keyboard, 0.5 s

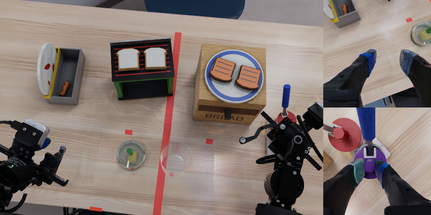R 306 797 216, 34 89 30, 66 0 -75, 12. L -227 720 177, 31 73 61, 89 0 -46, 32. Camera 899, 0 94 34, 100 0 0

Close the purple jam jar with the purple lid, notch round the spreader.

R> d5 f7 w3 x12
